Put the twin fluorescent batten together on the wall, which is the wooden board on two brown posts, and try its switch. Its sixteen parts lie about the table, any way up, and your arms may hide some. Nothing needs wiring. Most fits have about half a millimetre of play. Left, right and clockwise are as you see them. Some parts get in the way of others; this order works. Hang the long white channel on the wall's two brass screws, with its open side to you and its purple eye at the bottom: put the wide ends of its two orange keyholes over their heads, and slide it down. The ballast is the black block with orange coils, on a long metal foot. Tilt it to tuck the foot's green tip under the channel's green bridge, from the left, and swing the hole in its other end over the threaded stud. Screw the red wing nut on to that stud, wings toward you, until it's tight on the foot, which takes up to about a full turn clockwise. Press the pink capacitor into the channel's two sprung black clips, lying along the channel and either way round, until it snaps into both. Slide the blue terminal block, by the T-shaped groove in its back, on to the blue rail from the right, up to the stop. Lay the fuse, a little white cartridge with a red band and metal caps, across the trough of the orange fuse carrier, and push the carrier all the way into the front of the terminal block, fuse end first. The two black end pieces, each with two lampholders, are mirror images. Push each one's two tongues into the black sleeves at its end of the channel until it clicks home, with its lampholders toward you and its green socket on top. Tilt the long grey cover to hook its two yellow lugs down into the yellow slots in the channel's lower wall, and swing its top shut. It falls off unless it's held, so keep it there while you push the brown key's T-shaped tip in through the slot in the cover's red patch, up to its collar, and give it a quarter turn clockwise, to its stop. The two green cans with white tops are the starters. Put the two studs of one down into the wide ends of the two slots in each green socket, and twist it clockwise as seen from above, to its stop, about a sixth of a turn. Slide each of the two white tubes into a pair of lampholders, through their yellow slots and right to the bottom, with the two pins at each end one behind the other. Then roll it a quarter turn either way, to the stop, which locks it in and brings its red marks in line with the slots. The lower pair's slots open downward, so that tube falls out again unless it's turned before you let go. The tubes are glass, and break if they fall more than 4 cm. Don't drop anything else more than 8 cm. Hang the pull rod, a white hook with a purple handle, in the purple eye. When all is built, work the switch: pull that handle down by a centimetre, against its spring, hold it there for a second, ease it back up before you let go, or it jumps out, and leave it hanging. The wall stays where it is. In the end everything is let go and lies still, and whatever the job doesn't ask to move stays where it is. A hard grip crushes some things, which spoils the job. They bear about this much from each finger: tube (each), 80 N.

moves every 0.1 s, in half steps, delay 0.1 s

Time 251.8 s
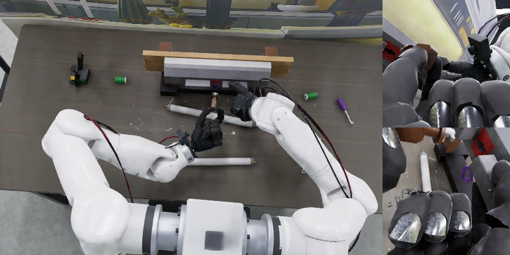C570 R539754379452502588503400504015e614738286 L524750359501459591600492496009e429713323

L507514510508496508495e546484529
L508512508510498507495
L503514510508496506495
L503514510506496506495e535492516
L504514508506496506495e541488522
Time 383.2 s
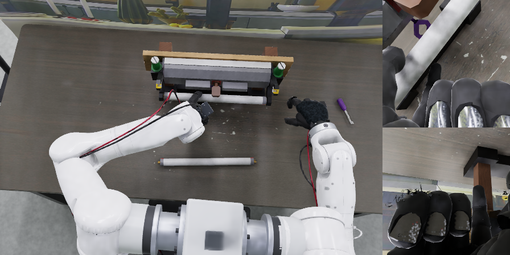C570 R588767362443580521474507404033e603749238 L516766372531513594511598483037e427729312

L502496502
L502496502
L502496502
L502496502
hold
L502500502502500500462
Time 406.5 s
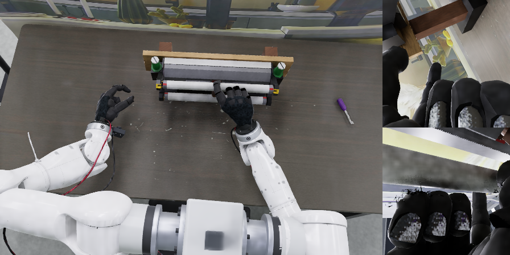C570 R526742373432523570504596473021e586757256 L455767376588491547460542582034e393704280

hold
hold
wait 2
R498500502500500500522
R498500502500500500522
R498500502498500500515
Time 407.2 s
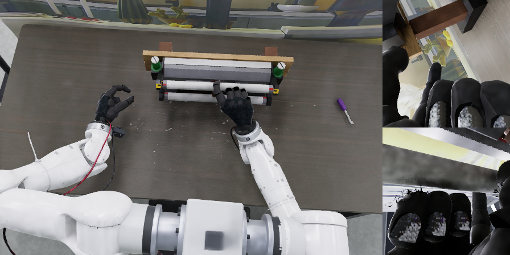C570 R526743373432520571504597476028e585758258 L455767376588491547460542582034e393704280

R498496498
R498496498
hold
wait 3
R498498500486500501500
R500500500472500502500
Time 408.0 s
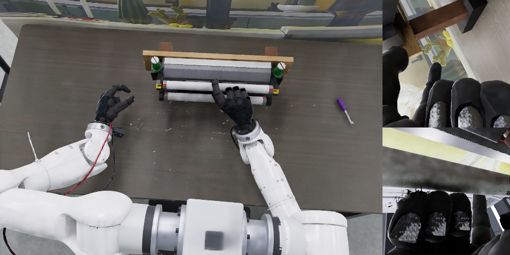C570 R526743374432522570504596474036e585758258 L455767376588491547460542582034e393704280

R502496496468500500500
R502496498468500500500
R502494498468500502500
R502496500466500502500
R504496500466500500500
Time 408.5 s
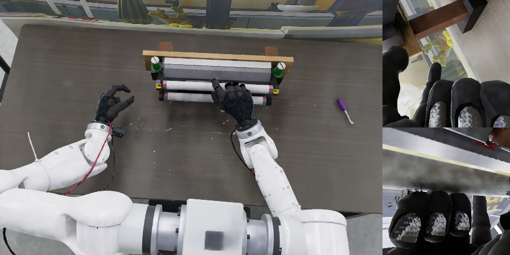C570 R525743374432543559503582443036e587757252 L455767376588491547460542582034e393704280

R504494500468500500500
R504494500468500500500
R502496502468500500500
R502492502482502501500
R502490502
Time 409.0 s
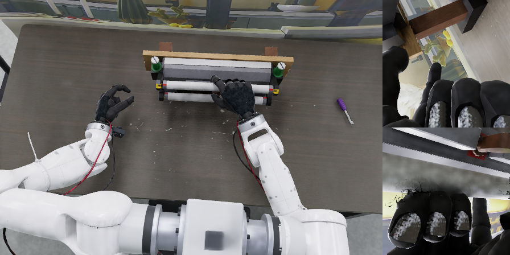C570 R525743374431557545503564423036e587757252 L455767376588491547460542582034e393704280

hold
R504502502
R504502502
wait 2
R500502500500500500462
R500502500500500500462
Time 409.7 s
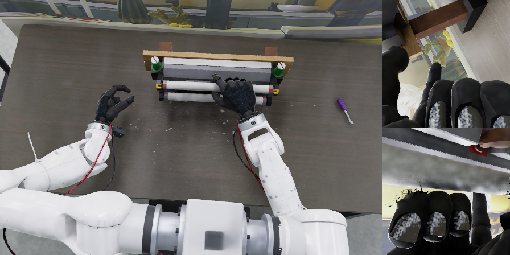C570 R526742374431557546502564423029e587757252 L455767376588491547460542582034e393704280

R502502500500500500483
R502502500500500500483
R500500500500500500483
R500500502
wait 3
R500500500512500499490
R500500500524500499490
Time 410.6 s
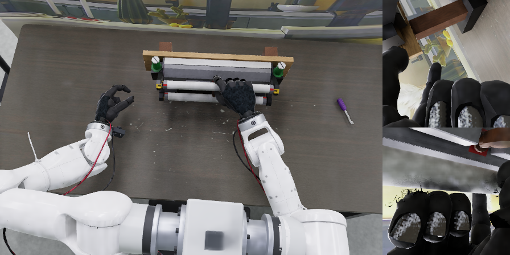C570 R526742374431556547502566425021e587757252 L455767376588491547460542582034e393704280

R500502498530500498490
R500502498532500498490
R500502498534500498490
R498502500534500498490
R498502500534500498490
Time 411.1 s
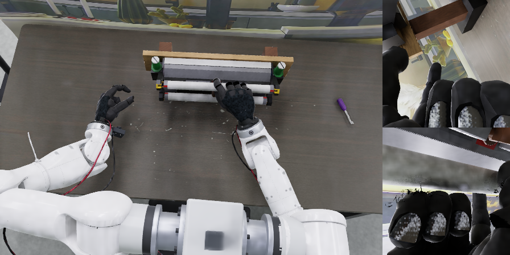C570 R526742373432540562503586449021e588757252 L455767376588491547460542582034e393704280

R498502500534500500490
R498502500534498500490
R500500500500500500490
R500500500500500500490
R500496494508500500490
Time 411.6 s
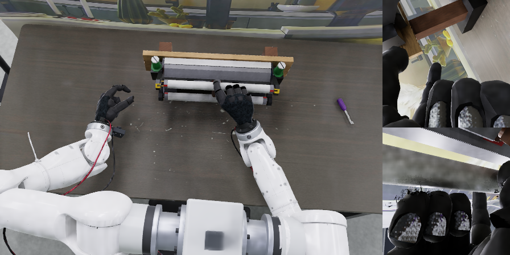C570 R526742373432529568503593464021e587757255 L455767376588491547460542582034e393704280

hold
hold
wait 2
R496500500502500500490
R494500500504500500490
R492500500504498500490
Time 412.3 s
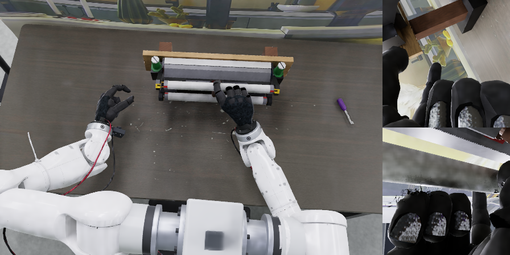C570 R526742373433527569504594467021e586757255 L455767376588491547460542582034e393704280

R492498500
R494498498
R500500500
hold
hold
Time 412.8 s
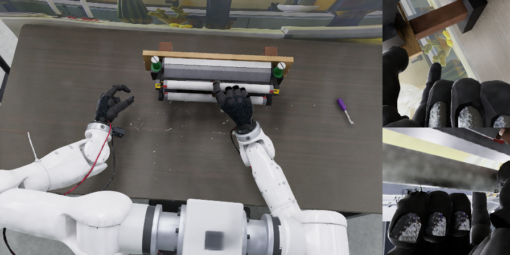C570 R526742373432526569504595468021e586757256 L455767376588491547460542582034e393704280

hold
R500500500492500500490
R500500500486500501490
R498500500484500501490
R498500500484500501490
R496500500488500501490
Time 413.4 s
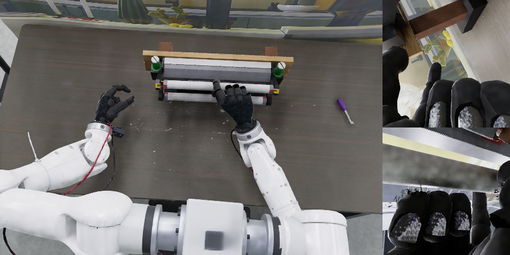C570 R526742373432531566503592460021e587757254 L455767376588491547460542582034e393704280

R500500500500500500490
R500500500500500500490
hold
hold
hold
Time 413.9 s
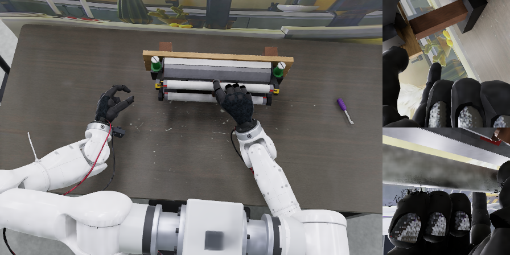C570 R526742373432533565503590458021e587757254 L455767376588491547460542582034e393704280

hold
R500500498502500500490
R500500498506500500490
R498500496508500500490
R498498496508500500490
R496498496
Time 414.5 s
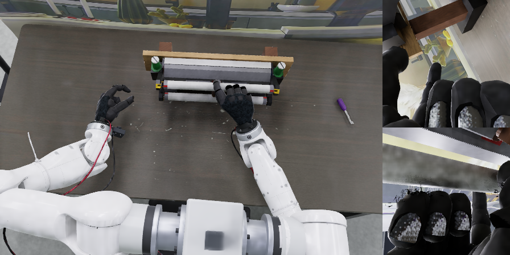C570 R526742373432531567503592461021e587757254 L455767376588491547460542582034e393704280

R496498496506500500490
R496498498502500500490
R496500498498498500490
R496498498
R496498498
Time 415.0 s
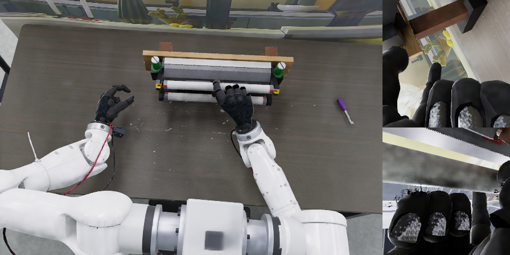C570 R526742373432530567504592462021e587757254 L455767376588491547460542582034e393704280

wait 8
R498500500
R496500500502500502490
R496500498506500502490
R498500498510502499490
R498500498512500499490
R498500498512500499490
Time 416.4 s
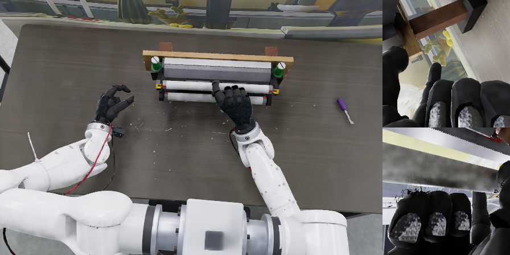C570 R525742373432527569503594466021e586757255 L455767376588491547460542582034e393704280

R498500498512500499490
R498500498512500501490
R500500500500500500490
R500500500500500500490
hold
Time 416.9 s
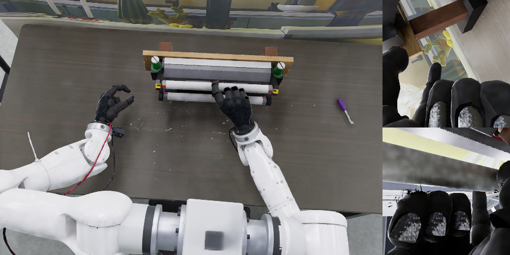C570 R525742373432523570504596472021e585758257 L455767376588491547460542582034e393704280

hold
hold
hold
R502500502500500500519
R502500504500500500519
R502500502500500500515
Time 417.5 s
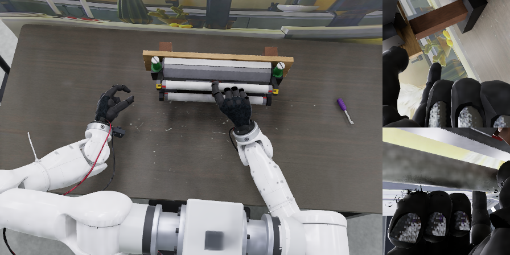C570 R525742373432522570504596473026e586757257 L455767376588491547460542582034e393704280

R502500502
hold
R504500502
R504500502
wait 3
R513494475
R523486447500502500500
R526484432
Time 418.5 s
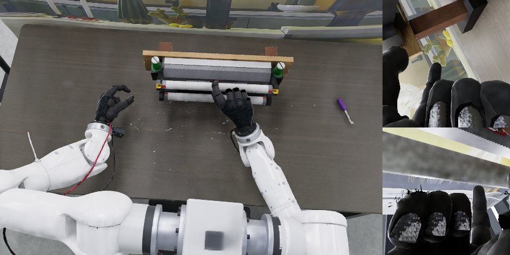C570 R526741370432522570504596473034e587757254 L455767376588491547460542582034e393704280

R517488453
R536496472490508505500
R559502478483514509500
R565504474481514509500
R565504476481516509500
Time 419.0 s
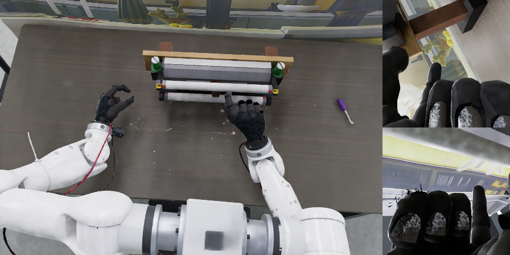C570 R536740360436526572498594465034e592754240 L455767376588491547460542582034e393704280

R569502478481518509500
R563504480483516509500
R563506482481516509500
R567508484479516509500
R563504484482514507500
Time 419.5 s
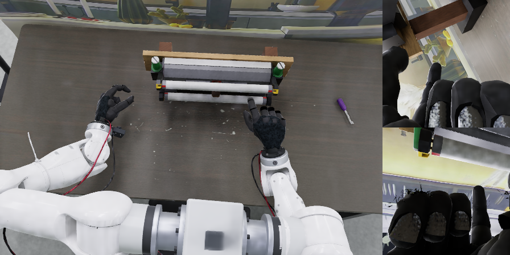C570 R552741356443534575484585450034e595748227 L455767376588491547460542582034e393704280

R563508488480516507500
R568514492478518507500
R562512492482516505500
R562514496480516505500
R566520502478518507500
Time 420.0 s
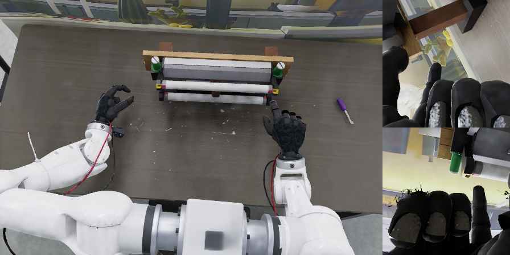C570 R568744354451544576471573439034e596743219 L455767376588491547460542582034e393704280

R560516502482516505500
R560520504482516505500
R566522506478518505500
R562520506480518503500
R561520508482518503500
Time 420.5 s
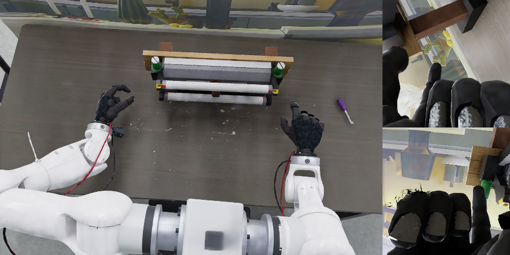C570 R584750355459556573458559431034e596741217 L455767376588491547460542582034e393704280

R565524512480518505500
R561520512482516505500
R561522514482516503500
R565528516480518503500
R561526516482518503500
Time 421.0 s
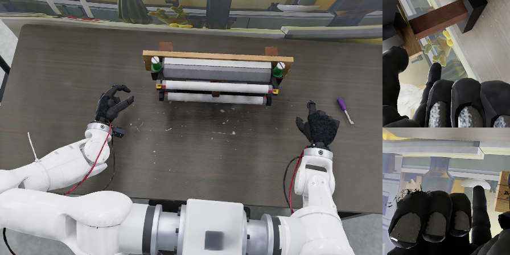C570 R599756358467567567445544429034e598743221 L455767376588491547460542582034e393704280

R559526518482518503500
R561530520480518505500
R561528520482518505500
R561528522482518503500
R562532526482518503500
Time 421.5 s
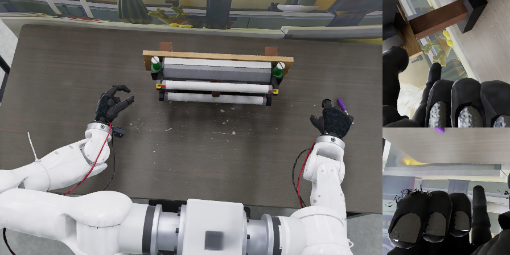C570 R614764362474577558433529432034e601747230 L455767376588491547460542582034e393704280

R560532528482518501500
R556536531482518501500
R554538533482518503500
R554540533482518503500
R535524524490510501500
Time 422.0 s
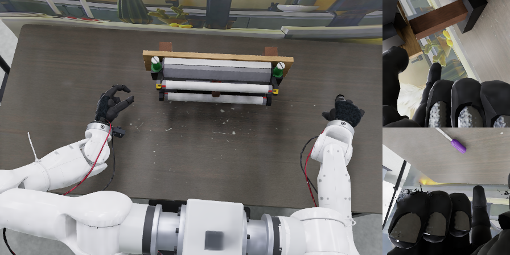C570 R628774369481585548422516439034e605749244 L455767376588491547460542582034e393704280

R532526526490510501500
R540538532486514501500
R546544539484518501500
R532530528490512501500
R530530528490512501500
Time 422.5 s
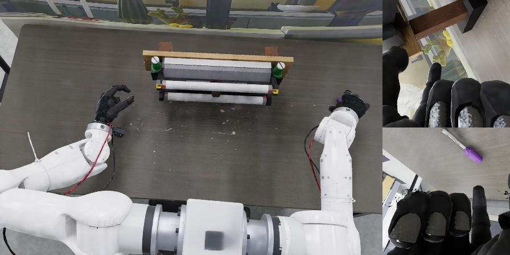C570 R639782376485591540415509448034e606749260 L455767376588491547460542582034e393704280

R538540534486514501500
R540542538486516503500
R530530528490512501500
R523526523490510501500
R521526521492508500500
